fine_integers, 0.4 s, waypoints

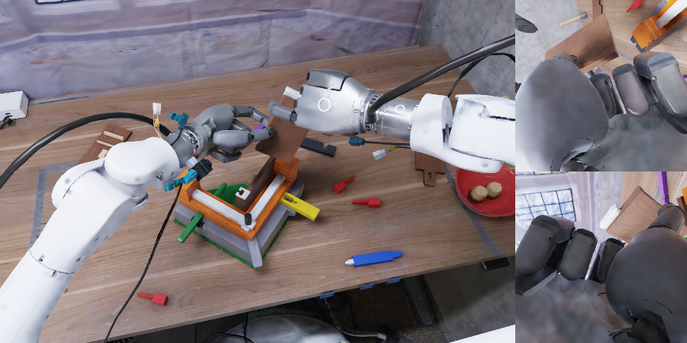R 499 -95 358, 72 -5 -69, -44 -81 -39, 85, tips -42 -110 249, -42 -214 250, -8 -135 151, 11 -139 143, 32 -146 135. L 520 -44 310, -14 -96 -26, 87 1 -49, 8, tips -18 158 235, -18 172 236, 0 141 147, 18 144 139, 35 150 128. Camera 48 86 883, 55 -12 -83, -21 -98 0
49942,-9526,35828,-25841,8635,-11245,8524,-4216,-11028,24863,-4207,-21374,24958,-824,-13479,15134,1100,-13850,14286,3230,-14599,13517,52045,-4406,30951,11972,17842,-14861,805,-1825,15814,23512,-1803,17230,23571,20,14123,14654,1792,14449,13856,3537,15005,12833

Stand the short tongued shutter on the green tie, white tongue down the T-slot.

49397,-9245,36991,-26025,8602,-10929,8748,-4209,-11048,24866,-4199,-21349,24964,-827,-13485,15126,1100,-13851,14286,3230,-14599,13517,52179,-4138,31599,12066,17620,-14728,0,-1852,15740,23558,-1818,17299,23603,20,14123,14654,1789,14455,13850,3536,15005,12833
